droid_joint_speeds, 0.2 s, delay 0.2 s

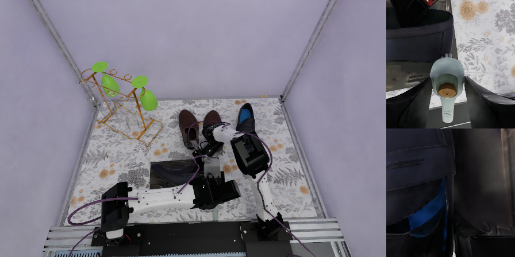R joints 26 134 92 -64 -57 -38, 256 -34 38, -50 69 -53, 57 -20 -80, 9. L joints -79 105 87 -47 -38 -69, 159 -96 136, 67 -19 -72, -9 -98 17, 43. Camera -123 -7 973, 56 -1 -83, -2 -100 0

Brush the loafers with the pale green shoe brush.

[0.00, 0.00, 0.00, 0.00, 0.00, 0.00, 1.00, 0.01, -0.12, -0.10, -0.41, -0.15, -0.12, 1.00]
